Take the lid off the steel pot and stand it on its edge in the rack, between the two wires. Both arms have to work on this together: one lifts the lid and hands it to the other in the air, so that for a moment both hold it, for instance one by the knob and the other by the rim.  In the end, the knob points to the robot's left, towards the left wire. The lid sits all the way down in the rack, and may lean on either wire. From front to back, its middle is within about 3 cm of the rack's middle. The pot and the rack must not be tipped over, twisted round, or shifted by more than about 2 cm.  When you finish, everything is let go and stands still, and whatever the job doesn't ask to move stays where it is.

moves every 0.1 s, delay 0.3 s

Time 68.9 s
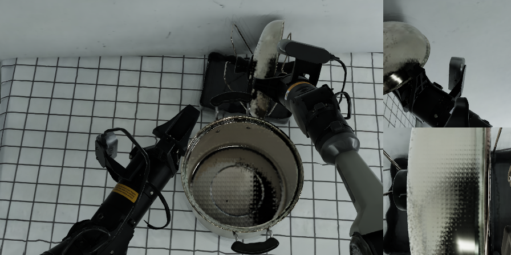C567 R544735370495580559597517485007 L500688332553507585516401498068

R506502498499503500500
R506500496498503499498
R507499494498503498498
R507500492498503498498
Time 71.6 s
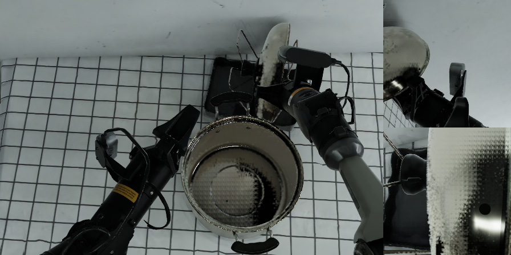C567 R546735366495582557598514488003 L500688332553507585516401498068

R491501502501496500498
R491500502501496499498
R493500502501497499498
R494500502
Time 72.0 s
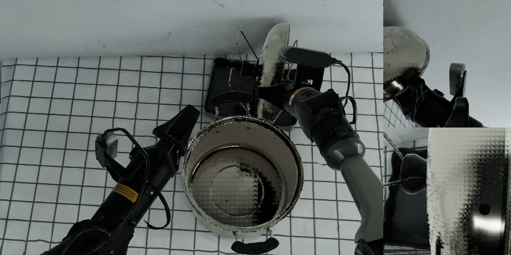C567 R546735366494582557598514489003 L500688332553507585516401498068

R494500502
R494500502
R495500502
R496500501
R498500501
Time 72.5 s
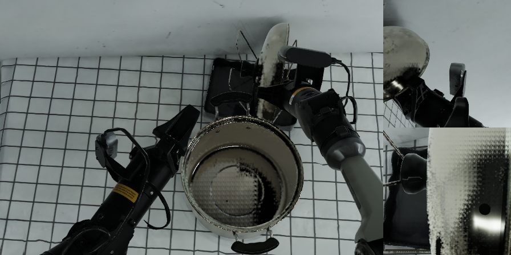C567 R546735366494582557599514490003 L500688332553507585516401498068

hold
hold
R500499502
R501499503
